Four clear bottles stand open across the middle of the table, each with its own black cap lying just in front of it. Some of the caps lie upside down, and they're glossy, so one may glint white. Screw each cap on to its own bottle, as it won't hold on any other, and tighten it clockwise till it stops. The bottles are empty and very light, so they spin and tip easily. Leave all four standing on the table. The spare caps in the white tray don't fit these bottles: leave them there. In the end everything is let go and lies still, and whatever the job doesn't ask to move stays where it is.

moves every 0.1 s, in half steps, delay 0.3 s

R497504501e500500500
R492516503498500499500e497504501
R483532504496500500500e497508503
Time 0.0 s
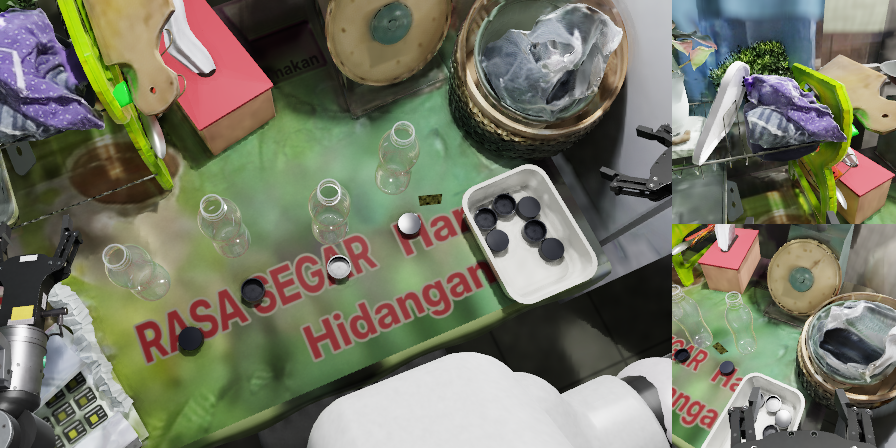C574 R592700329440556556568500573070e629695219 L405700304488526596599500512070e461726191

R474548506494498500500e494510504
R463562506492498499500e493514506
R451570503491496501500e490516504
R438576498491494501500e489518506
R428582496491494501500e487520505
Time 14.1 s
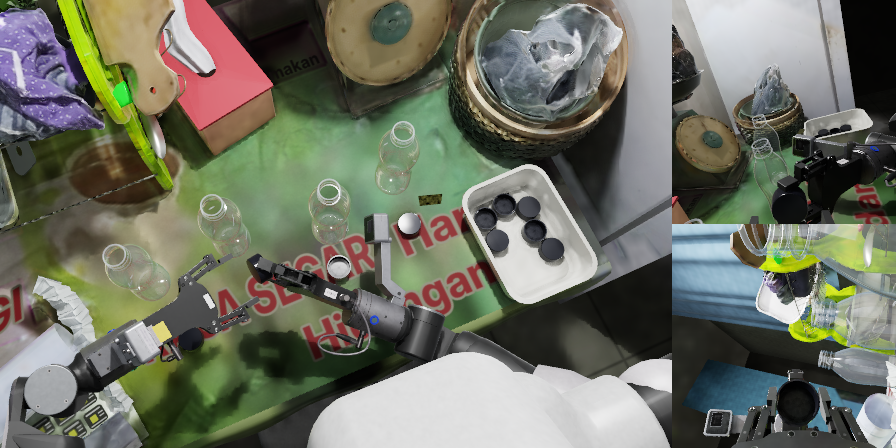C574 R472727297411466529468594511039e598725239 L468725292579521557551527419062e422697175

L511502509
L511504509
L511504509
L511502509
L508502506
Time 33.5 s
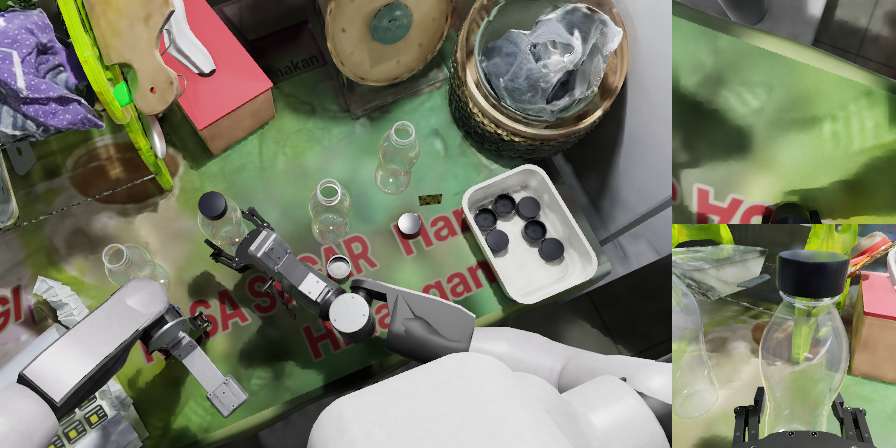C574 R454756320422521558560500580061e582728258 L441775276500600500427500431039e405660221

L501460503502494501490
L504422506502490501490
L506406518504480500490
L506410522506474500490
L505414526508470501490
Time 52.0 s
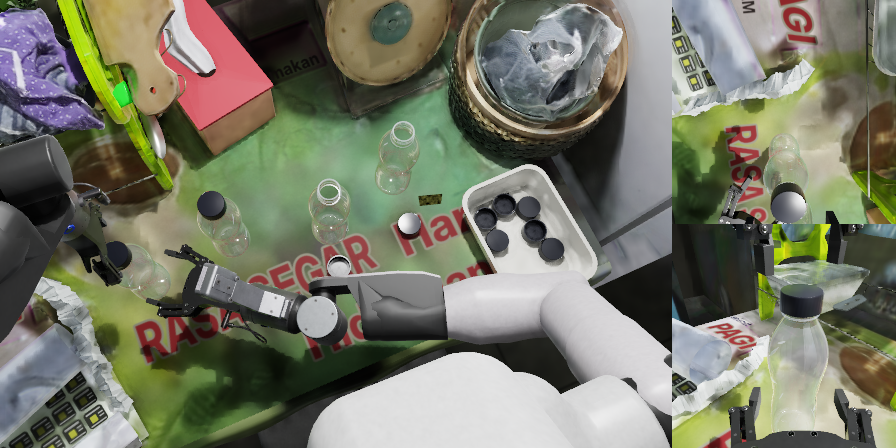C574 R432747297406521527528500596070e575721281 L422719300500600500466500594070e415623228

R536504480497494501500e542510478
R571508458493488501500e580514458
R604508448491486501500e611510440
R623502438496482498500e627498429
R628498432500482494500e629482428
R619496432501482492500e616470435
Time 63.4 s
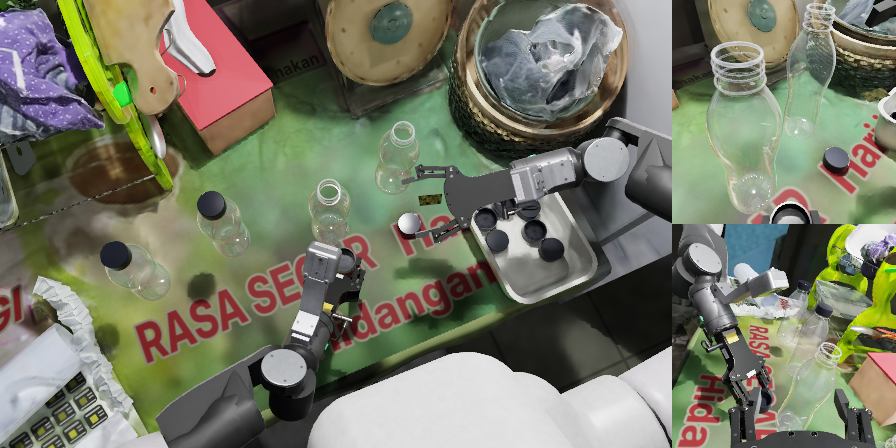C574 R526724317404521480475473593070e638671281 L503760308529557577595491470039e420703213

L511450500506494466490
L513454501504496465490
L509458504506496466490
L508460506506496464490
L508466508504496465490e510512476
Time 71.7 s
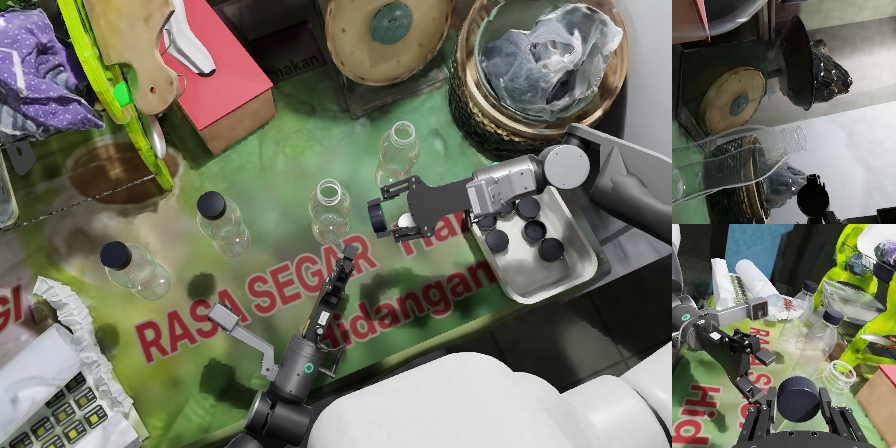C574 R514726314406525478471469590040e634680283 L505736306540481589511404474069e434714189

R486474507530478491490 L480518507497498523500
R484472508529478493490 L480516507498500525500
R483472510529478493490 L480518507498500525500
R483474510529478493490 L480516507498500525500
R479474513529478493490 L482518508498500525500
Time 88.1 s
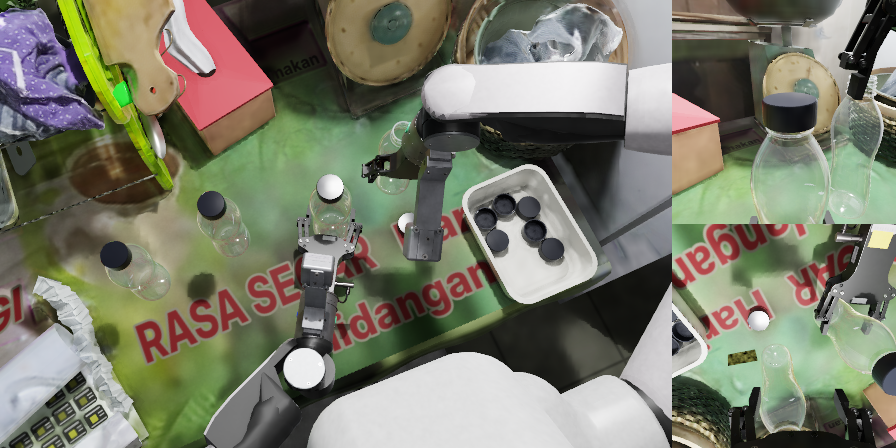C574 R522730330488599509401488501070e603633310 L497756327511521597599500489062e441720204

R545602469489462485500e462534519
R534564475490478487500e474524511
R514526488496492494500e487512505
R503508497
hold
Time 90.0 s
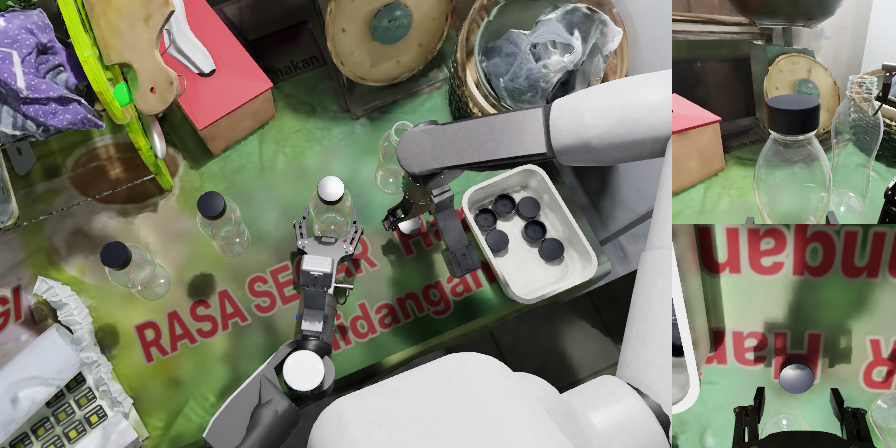C574 R532767326500600500409500460062e592649317 L497755325511521597599500489070e440720203

R500522496 L501498483
R502522496 L501498483
R499524502 L500496480
R500520500 L502496484499502497500
R500508500501500498460e508520497 L502496484
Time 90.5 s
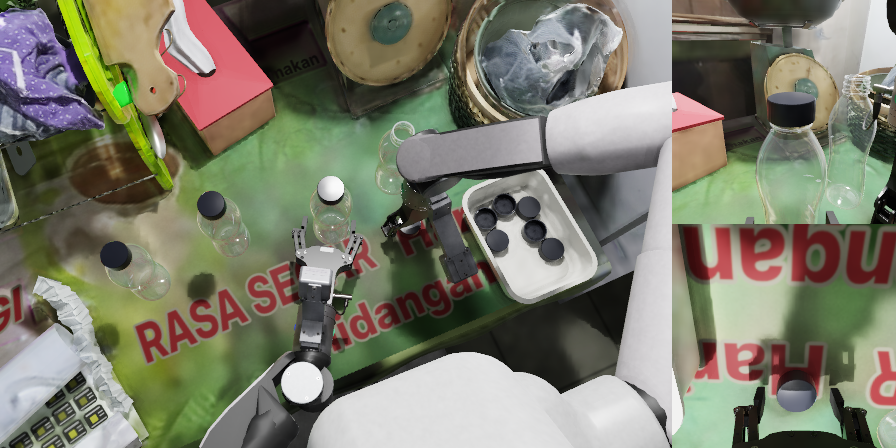C574 R532773325500600500408500460062e593656317 L496755321511521597599500489070e439719200

R500502500500500500460e512518496 L503496482498504495500
R499502497499502502460 L502498479496504494500
R502500501500500500461 L502496479498504495500
R502500501500500500461 L504496480496504494500
R502500501500500500461 L504498480495506491500
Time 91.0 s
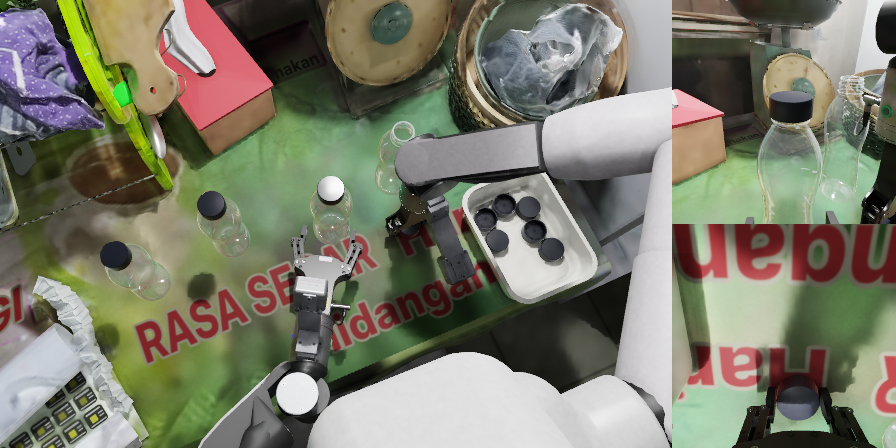C574 R531776326500600500408500460041e593659317 L496754317513522597599497488070e437717197

R500488500 L508496480490508487500
R500476500500496500490 L508498482487508484500
R497470503 L511496483488510482500
R498468506501496503490 L512498486485508485500e494492484
R498466504501496503490e520490493 L515498489482506486500e498496488
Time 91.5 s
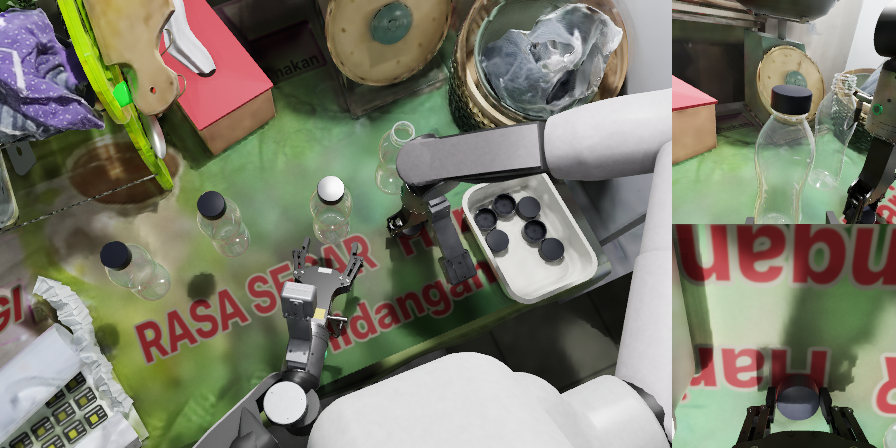C574 R532775325500600500409500460041e594659317 L498754312520527594598487483070e433715194

R498468506503496503490 L516496492485504485500
R494470504502492505490 L518496494486504488500
R496468505502488505490 L521498496482502490500
R495466507503488508490 L522494500482502490500
R496478505502492505490 L516490502492502492500
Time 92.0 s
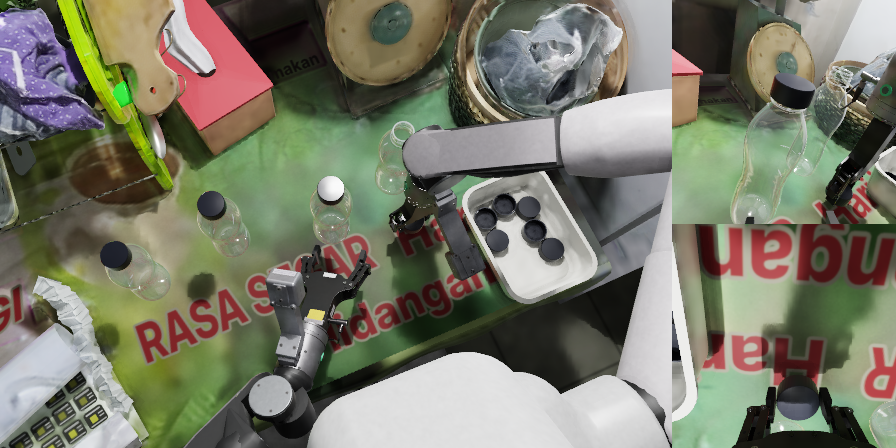C574 R532768325499600500410499456041e598656316 L502755309530537588594470481070e431713192

R498478504502490505490 L513492505493500495500
R498472506503482508490 L518498503484498496500
R497466507503480508490 L524492505484498496500
R498476506502490505490 L517488507493500495500
R498476506504488506490 L514492508494500498500
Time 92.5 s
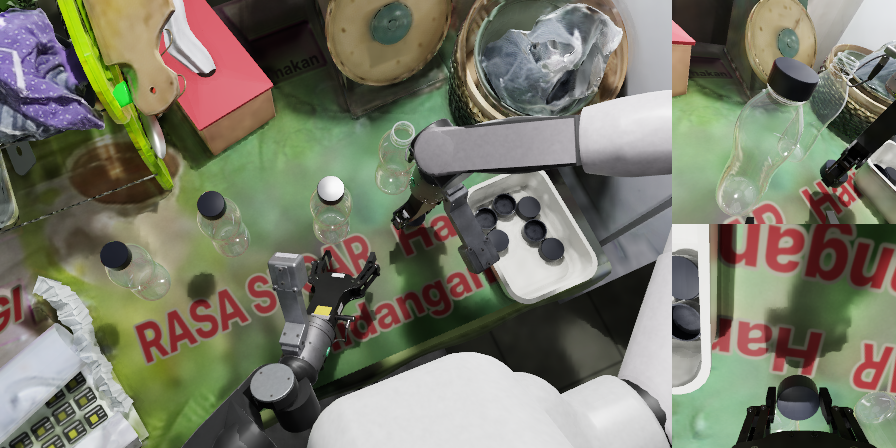C574 R532762326494600502416496446041e602654314 L506756308533548581591462485070e432714194

R498472504506482507490 L516498509491498501500
R498466504506480507490 L523494512492496499500
R497476503502488505490 L516494509
R498478506503490503490 L514496508496498500500
R500472506507484505490 L516500509490496502500
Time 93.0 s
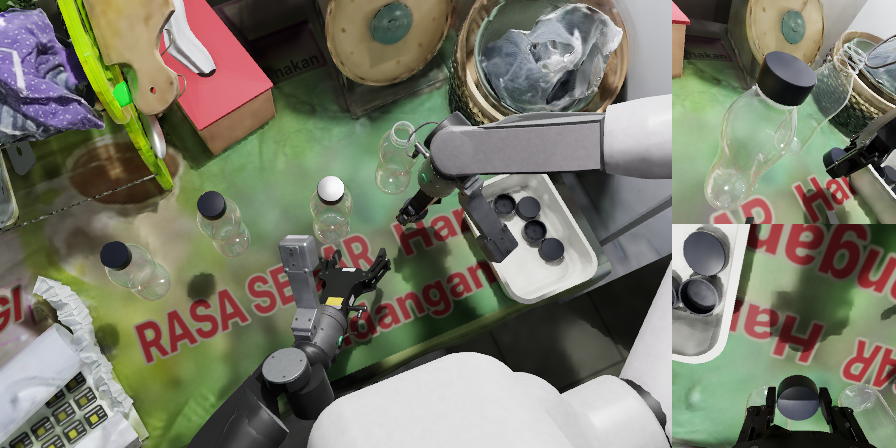C574 R532756327488599503426494433041e608652312 L510756309532555577591459491070e436717198

R498466504506480507490 L523496512491496501500
R499478502503488503490 L514494508
R498478506505490504490 L511496511497498501500
R498470504505484504490 L512500514497498503500e531514513
R500466504505484504490 L519496517498498504500e537516515
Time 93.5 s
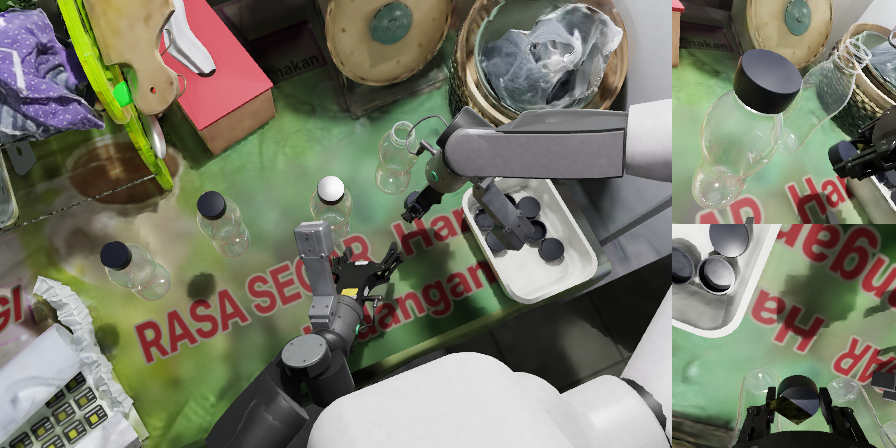C574 R532750327484599505436493424041e612650309 L514755311530560574591459497070e442721202

R498476506505490504490 L511498509
R498478504506490502490e505478493 L513498510499498502500
R501472503506484502490e506474492 L514502512498496506500
R500464506507482503490 L521498513498496506500
R500476506504492502490 L516498509
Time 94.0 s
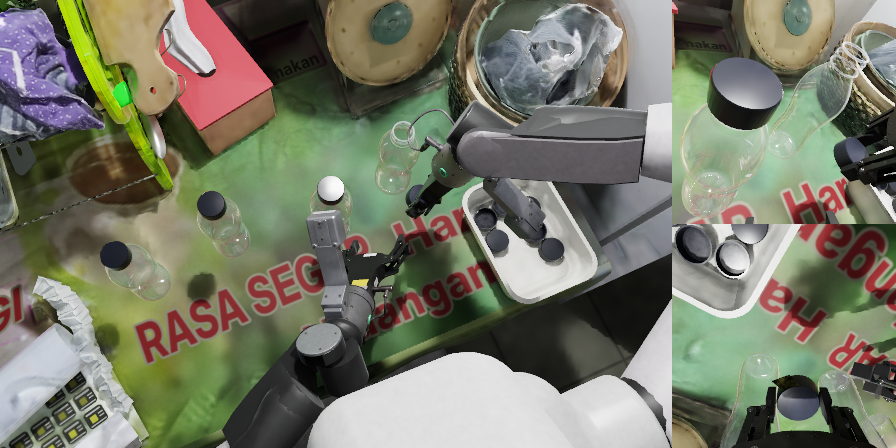C574 R533745328481598506445495416041e616649307 L516755314526563573592462500070e448724205

R498478504504490502490 L512498512501500503500
R500472504506484500490 L511500515504498506500
R500466506506484500490e506474490 L515498517504498506500
R498478506504490502490e500472494 L513498510
R499476508506490500490 L510496513504498506500
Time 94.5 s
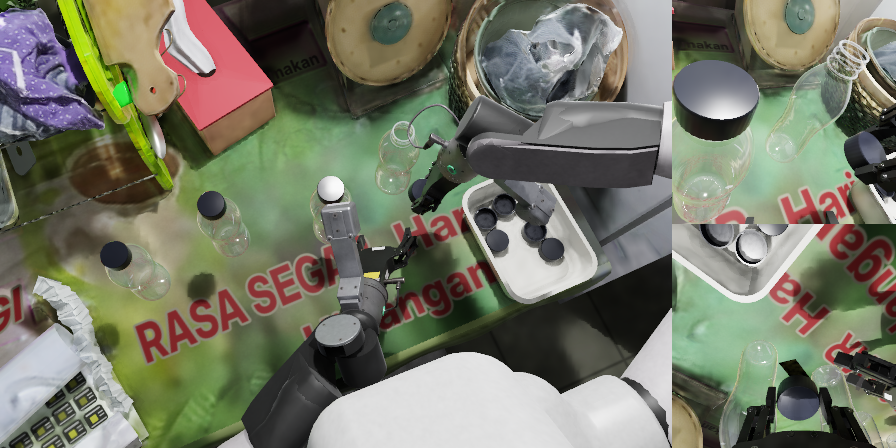C574 R533739329479598508457498410041e617646305 L519756317521564574594466503070e453725209

R500472506506484500490 L511498515505498509500
R500466506506482500490 L516498518506498507500
R498476506504490500490 L510498513
R497478507504490500490e495476496 L510498513507500505500
R499474508505484498490e493470495 L508496518510500508500
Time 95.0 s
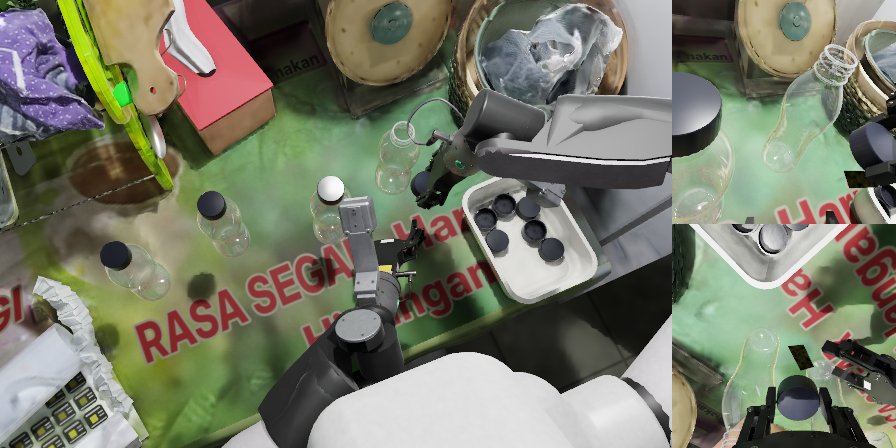C574 R533733330478597509469502405041e618642303 L522755320516563576596471504070e457726213

R497466512508482497490 L512498518510500508500
R497476507505488498490 L508498512507500505500
R498478510503488497490 L508498512508500506500
R497476512504482495490 L507496520514500508500
R496470516506480496490 L511498520516502509500
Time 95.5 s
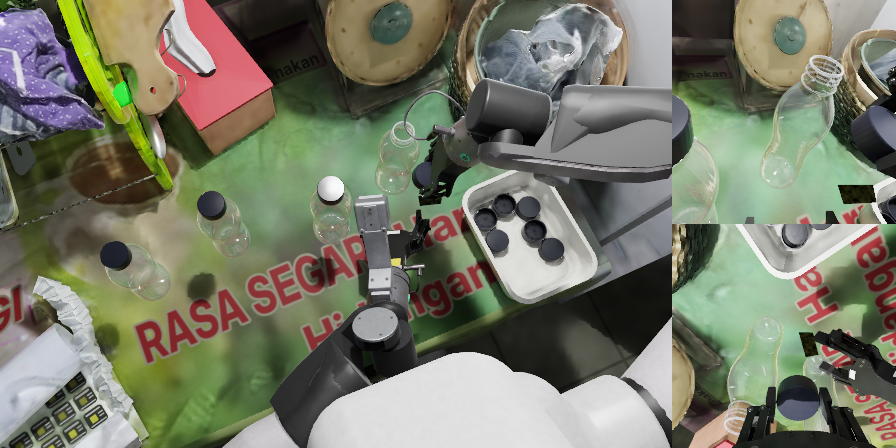C574 R533727331478597510482506402041e618637302 L523755324512559580597476503070e460726216

R495480511505488498490 L506500511508502506500
R494482515504486495490 L505500513510502506500
R493480517503478493490 L504494521518502510500
R491474522503478493490 L505498519518502510500
R490480524501480492490 L503498519520502510500
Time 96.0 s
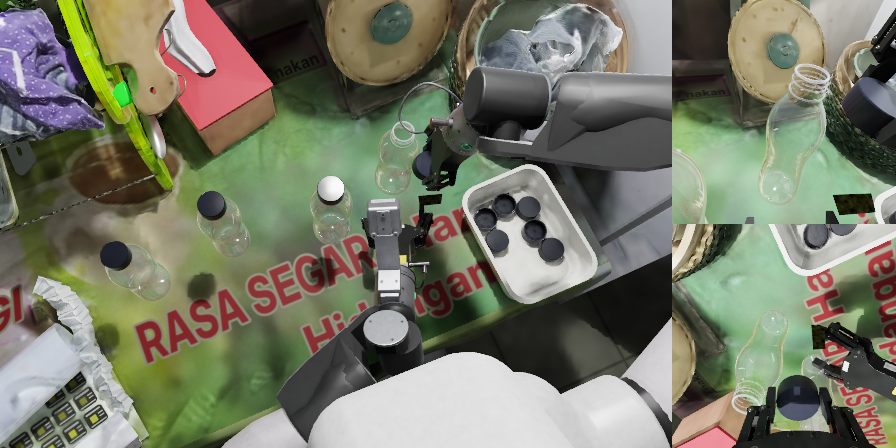C574 R533723333481598510496509400041e615632302 L524755328508550586598482501070e460726218

R489486526502480490490 L501498518520502510500
R490490524502480490490e468494515 L502500516517502511500
R492492518500486494490e486510514 L504500510512502507500
R489498511497490497490 L504500510511502505500
R488500512498488495490 L501496513512502507500
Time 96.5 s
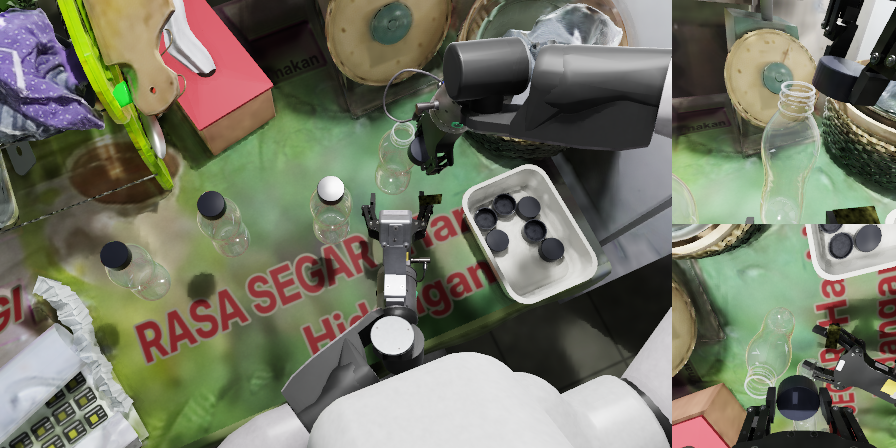C574 R531719338487599507517509402041e607625304 L524754333505535593600491498070e460725220

R489500515499488493490 L501498513514502508500
R492502514499490493490 L502496512513502505500
R492500514500490496490e481504509 L502500510510502506500
R494500508499494497490e492508508 L503498508507500505500
R493502506498496499490 L503500503
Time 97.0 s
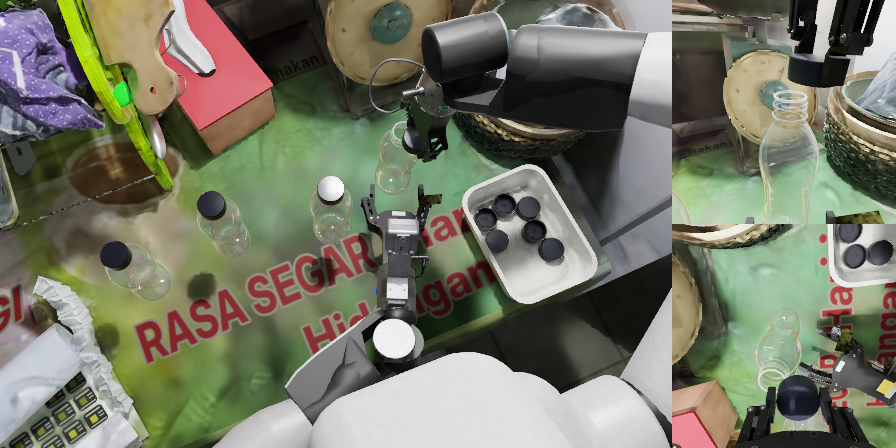C574 R529718342492600505528507404041e601624307 L524753336504525597600497496070e461725222

R495502507499494497490 L504496502
R494500508499494497490 L502496501
R494502508499494497490 L502496501
R495502507499494497490 L502498501
R496502505499496497490 L503498499
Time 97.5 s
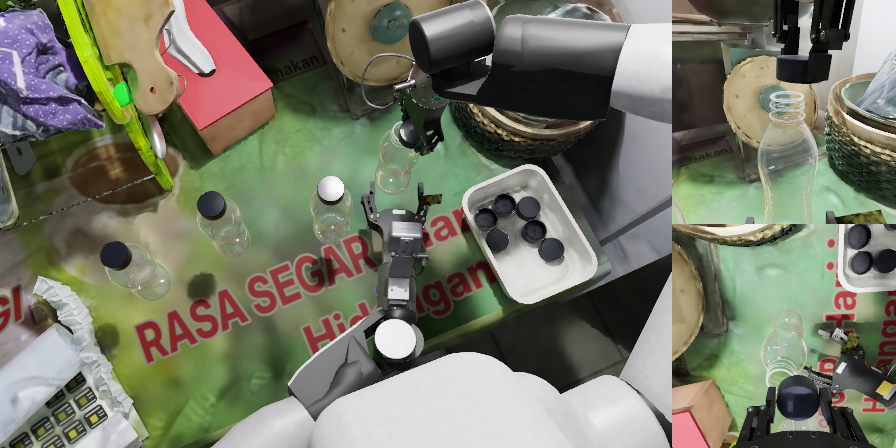C574 R527719344494600503534505406041e597625308 L524754337503522598600500496070e462725223

R496500505499498497490
R496500505499496497490 Le494496508
R498502506 Le494496510
R498502506499496497490
R496502505e480490500
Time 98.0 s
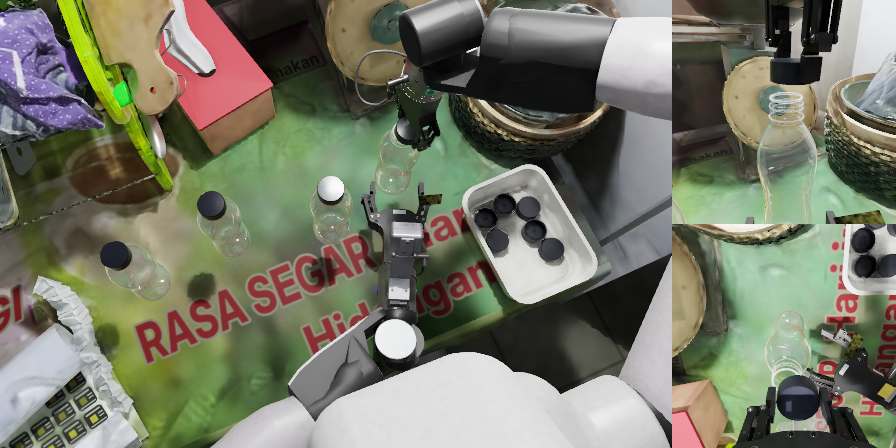C574 R526719345496600502537503407041e594624309 L524753337503521598600500496070e461725223

R496500505499496497490
R497498507
R496498509501496498490
R495498507499494497490
R496500505
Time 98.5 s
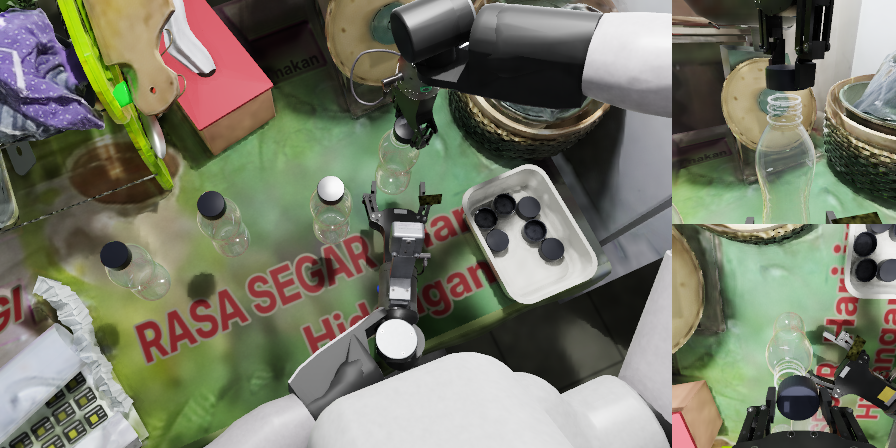C574 R526720346498600500540501408041e590623310 L524753337504521598600500496070e461724225

R498500504
hold
hold
hold
hold
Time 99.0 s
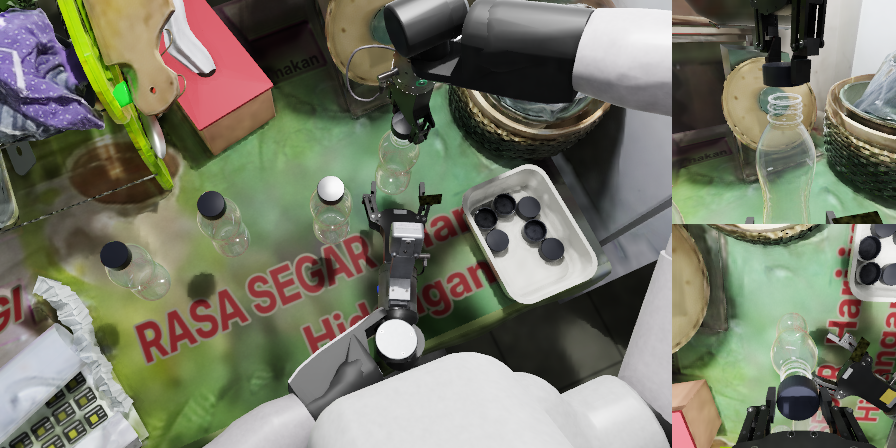C574 R525720348499600500543500410041e588623310 L524753337504521598600500496070e461724225

R500502500 L499502513500506500500
R499502502 L498504525500510500500
R499504502 L491506531502510501500
R500504500 L491506527502506501500
R500504500 L493506523499506502500
R500504500 L499504523500506500500
R500504500 L499504523500506500500
R500504500 L500506520
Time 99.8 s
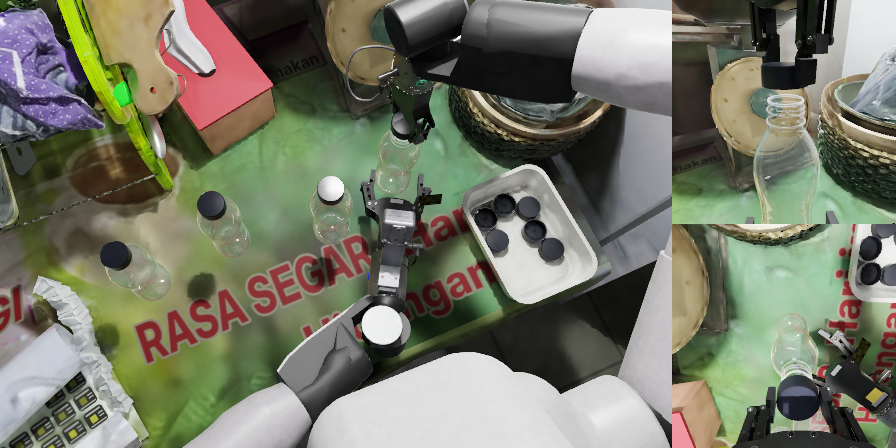C574 R525720348500600500543500410041e588623310 L524754342511521597599500488070e458723228

R500504500 L500502520502504501500
R500504500 L503502519
L500502515500504500500
L502500510
R500504500 L498500510
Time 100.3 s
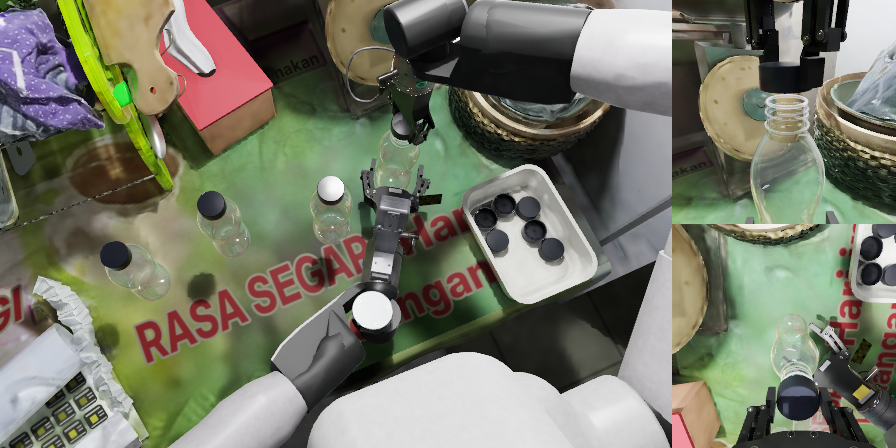C574 R525721348500600500543500410041e588624310 L524756347516521597599500484070e458722230

R500506500 L500502511
R501506498 L501500507500500500460
L501498503500500500460
R500506500500500500506 L501500503500500500460
R500508500 L501500503500500500460
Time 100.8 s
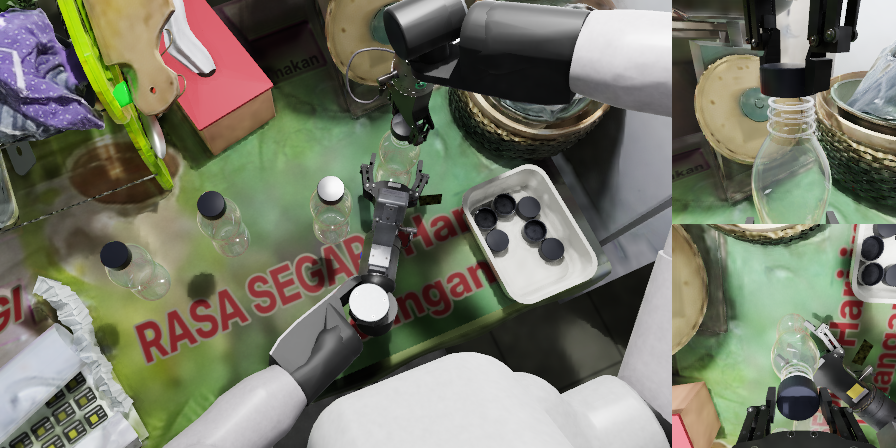C574 R525722348500600500543500410041e588624311 L524756349518521596598500482066e458721232

R500508500 L501500503500500500460
R500508500
R501508498
R499508497
R499506497
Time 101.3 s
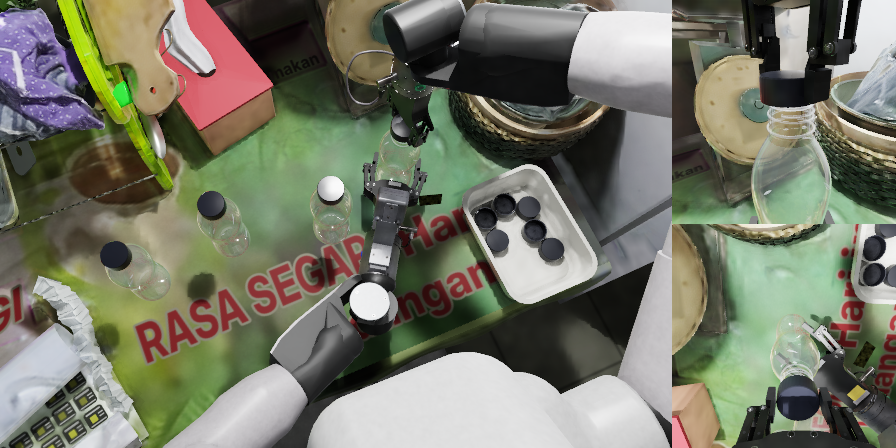C574 R525723348500600500543501410041e588625311 L524756349518521596598500482062e459721232

R499508497
R499506497 Le494494508
R499506497 Le494494508
R499506497
R499506497
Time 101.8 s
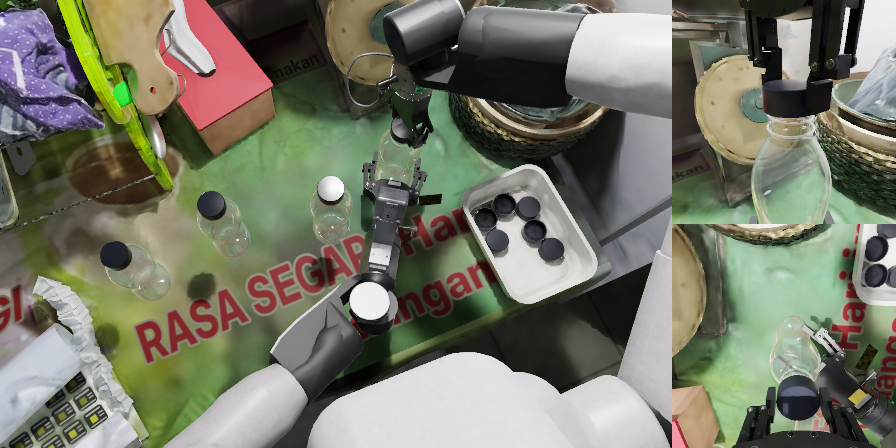C574 R525725348500600500543501410041e588626311 L525756350518521596598500482062e459721232

R499506497
R499506497500522500500
R499506497498546499500
R499506497498552499500
R499506497500552500500
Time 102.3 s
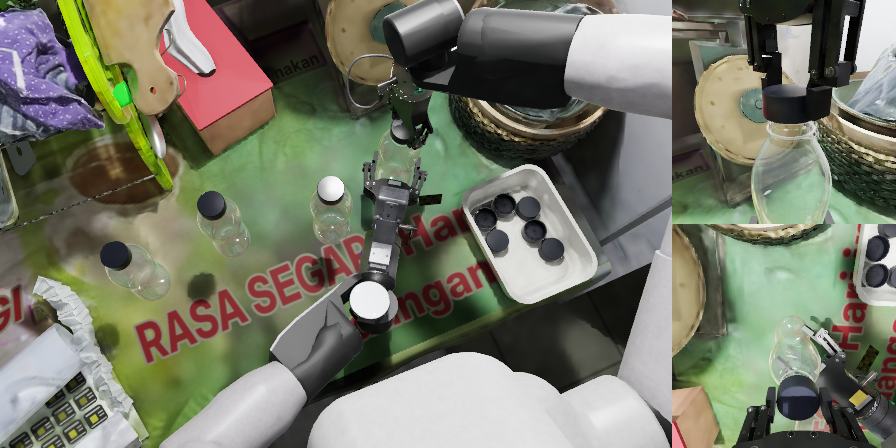C574 R525726348500600501539501408041e588626312 L524756350518521596598500482062e458720233

R499506497500552500500
R499508497497552501500
R500508496497530501500
R500506496499506502500
R499506497
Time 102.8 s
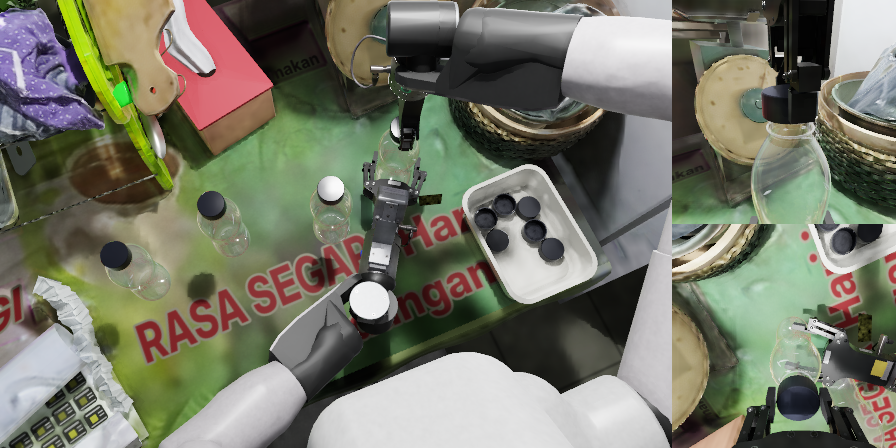C574 R525726348500600501491501400041e589631313 L524756350517521596598500482062e458720233

R499506497e494494500
R499506497e494494500
R501504498
R501504498
R501504498
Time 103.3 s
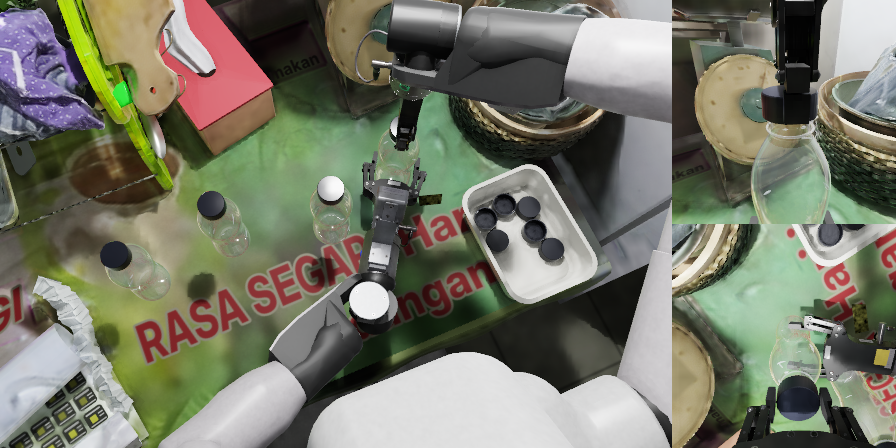C574 R525726348499600501483501401041e590633314 L524756350517521596598500482062e458720233

R501504498
R501504498
R502504496
R502504496
R501504498
R501504498498516499500
R501506498498532499500
R501506498501536498500
R503504499501534498500e480470492
R503504499501534498500
R503506499500536500500
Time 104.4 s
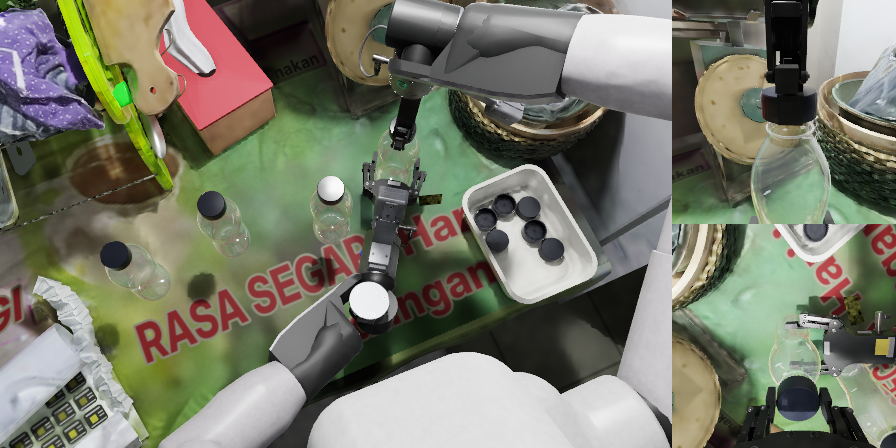C574 R525726348499600500467500405041e588631313 L524756350517521596598500482062e458720233

R503506499500536500500
R503506499499536497500
R503504499499536497500
R502504501501536498500e493492497
R503504499501542498500e498498499
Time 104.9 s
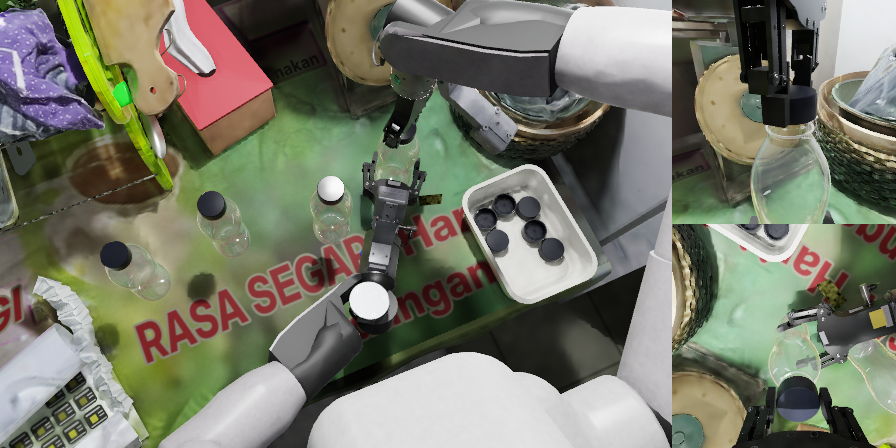C574 R525727348499600500437499422041e584624311 L524756350517521596598500482062e458720233

R501506498500550500500
R503504499500560500500
R503502499500568500500e512506503
R503502499500570500500e516510504
R500502500500572500500 L496502500
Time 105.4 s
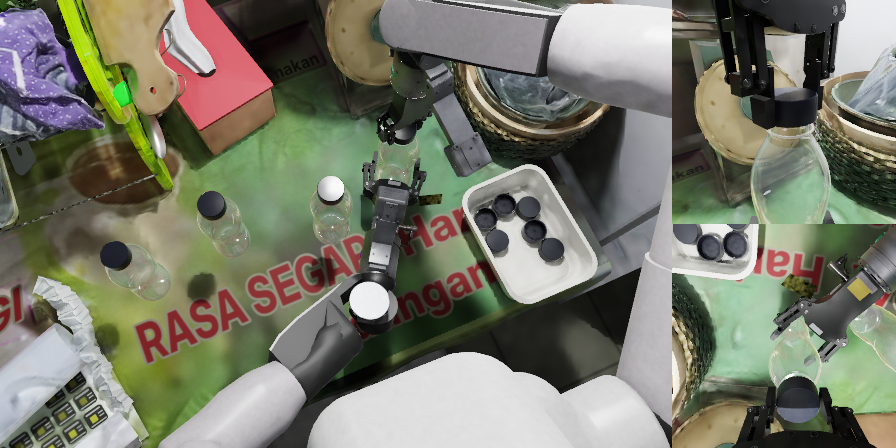C574 R525727348500600500410500456041e580620310 L524756350517521596598500482062e458720233

R498500499500572500500 L496502500
R500498500500572500500e523518507 L496502500
R500498500500572500500e532528511
R499502497498574504500 L496502500
R499502497499572502500
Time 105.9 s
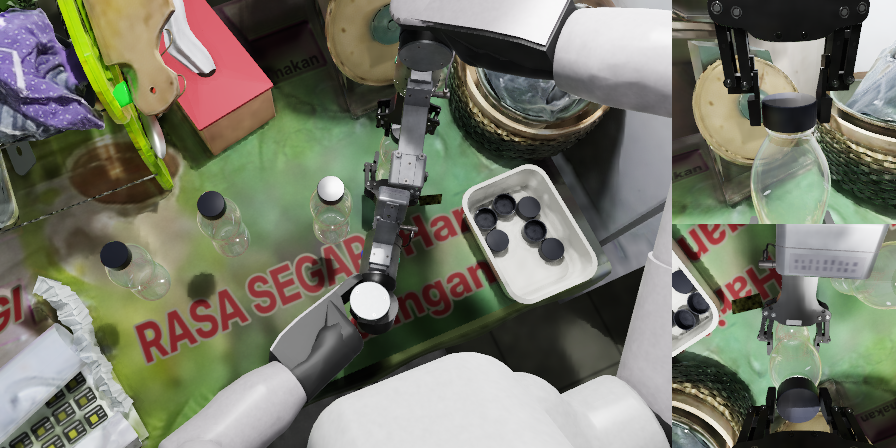C574 R525728348500600500403500522041e582621310 L525756350518520596598500482062e458720233

R499502497500572500500
R499502497500572500500e526536511
R502502496500572500500e531546513
R498504495497572503500
R500504496497570501500
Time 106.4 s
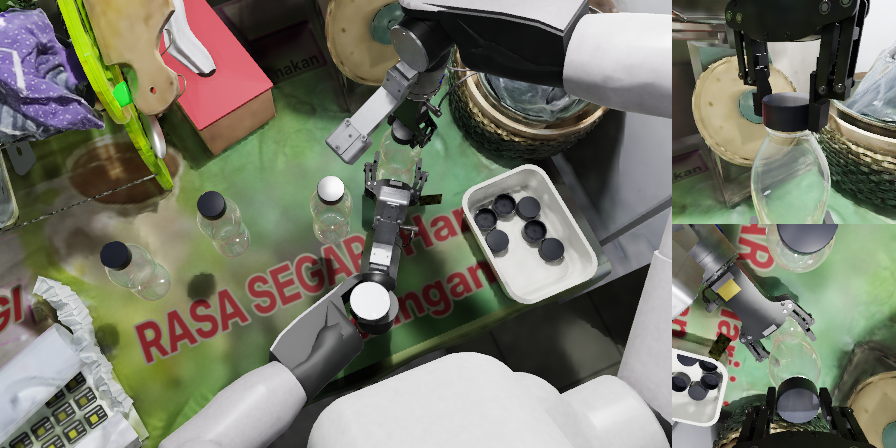C574 R525728348501600501440499580041e587625311 L525756350518520596598500482062e458720233

R500504496497562501500
R500504496499554502500
R500502496499530502531
R500498496497506501532
R499486497498500499521e490474494
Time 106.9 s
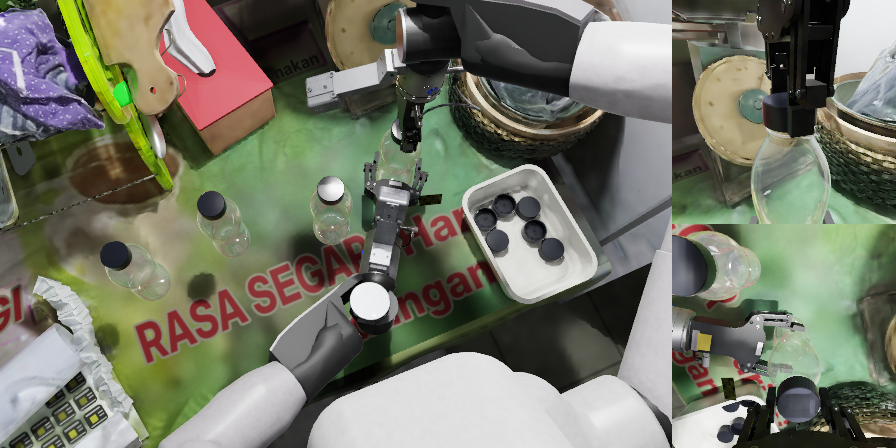C574 R525728348500600501500499600040e591633314 L525756350518521596598500482062e458720233

R497474501500500500505e489462489
R497464507
R498464506
R498466504
R498468504
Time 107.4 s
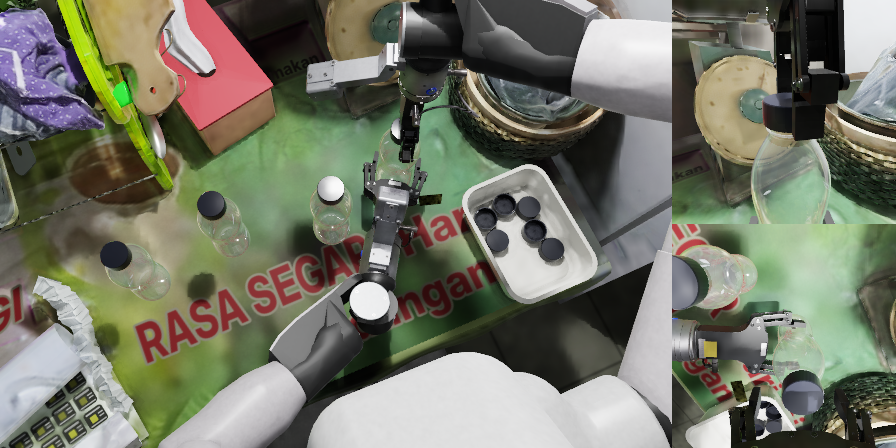C574 R525726347500600499508501600070e591632313 L525756350518521596598500482062e458720233

R499468502
R499468502e495470487
R499466502e495470487
R498464504
R497478503
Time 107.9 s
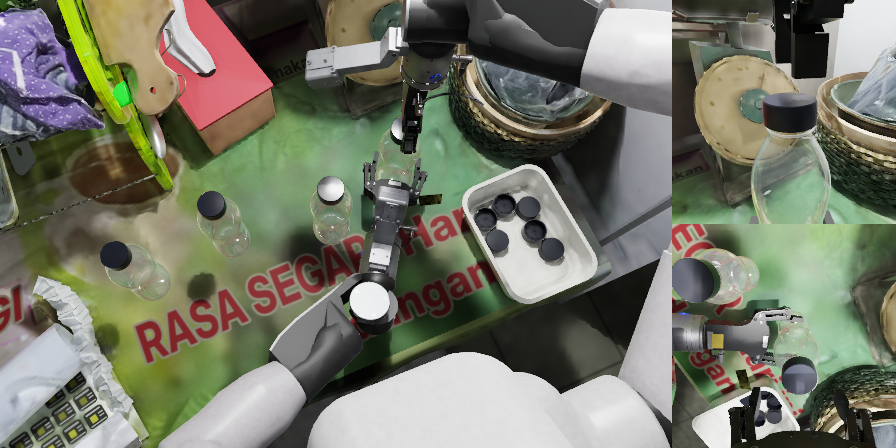C574 R525718347500600499508501600070e592627311 L525756350518521596598500482062e458720233

R498492504
hold
hold
hold
hold
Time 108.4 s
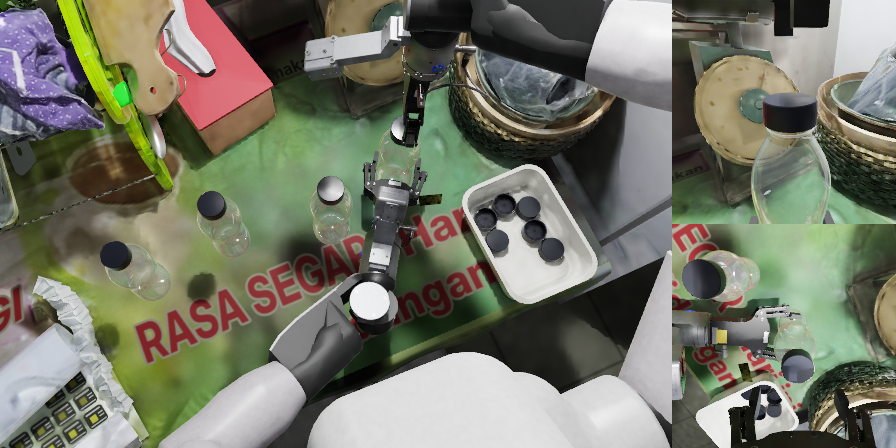C574 R525713348500600500508500600070e591623309 L525756350518521596598500482062e458720233

L501500498500500500514
L500500496500500500510
L496494472500500500508
L491488449
L493480439
L492468440
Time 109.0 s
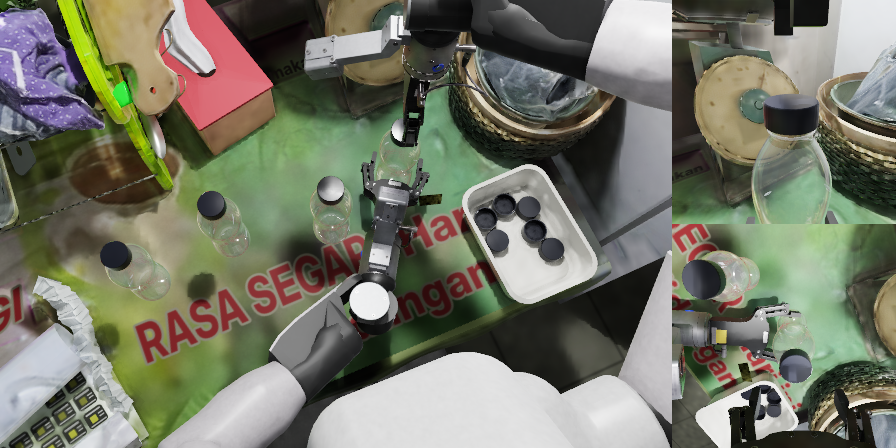C574 R525713348500600500508500600070e591623309 L524755349518520596598500482069e457720232

L494450446
L495440450
L500462470
L501488487e498504484
L500502496e505504489
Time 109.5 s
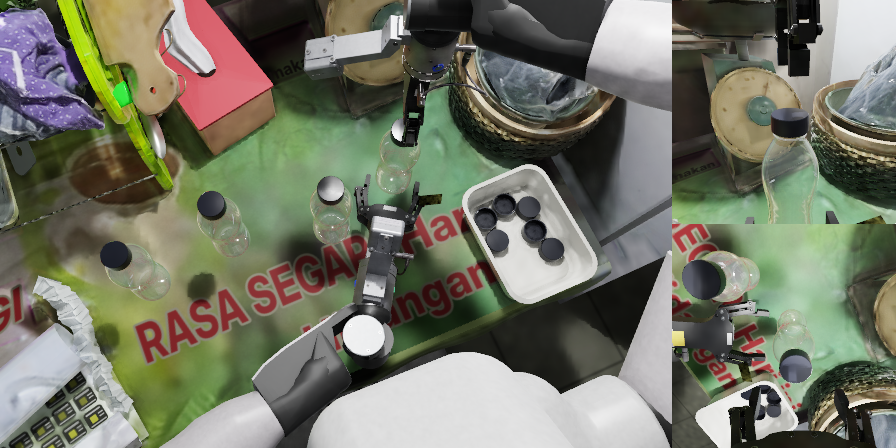C574 R525713348500600500508500600070e591623309 L522746335517521596598500482070e449721225

hold
hold
hold
L502480464
L505460431
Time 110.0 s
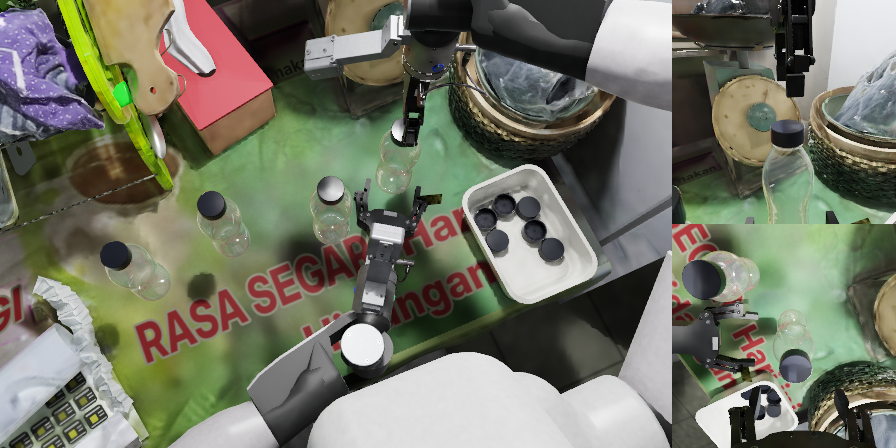C574 R525713348500600500508500600070e591623309 L522743333518520596598500482070e447721222

L508474449
L505494483
hold
hold
hold
hold
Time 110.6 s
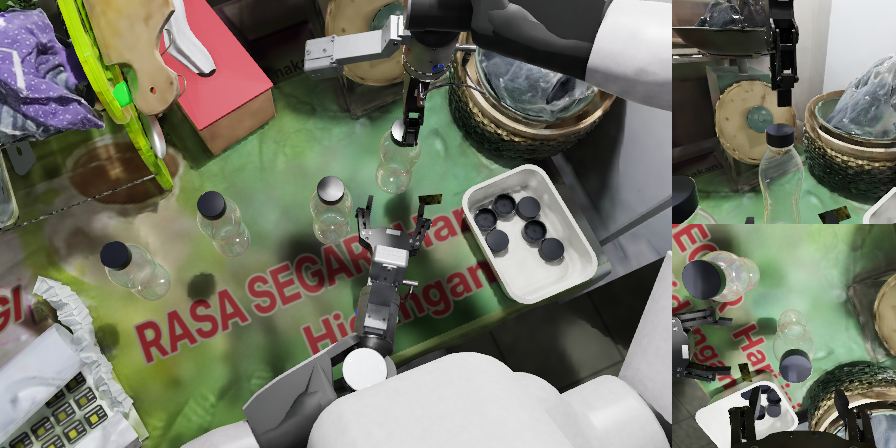C574 R525713348500600500508500600070e591623309 L522738324518520596598500482070e444720218

hold
hold
hold
hold
hold
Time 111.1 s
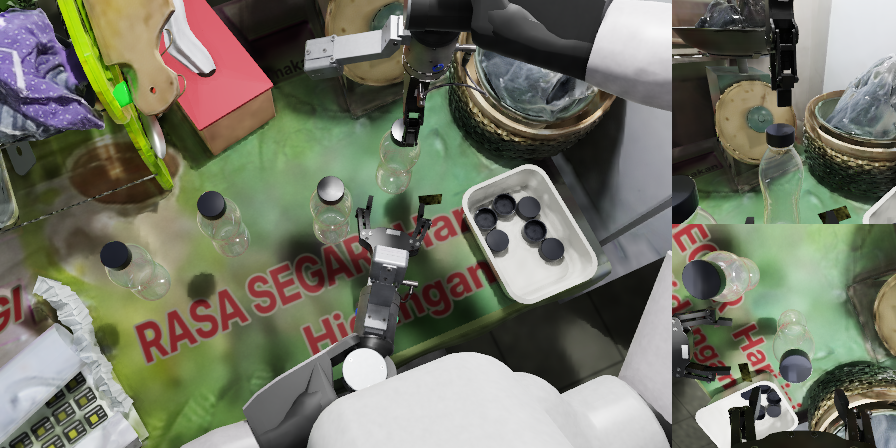C574 R525713348500600500508500600070e591623309 L522738324518520596598500482070e444720218

hold
hold
hold
hold
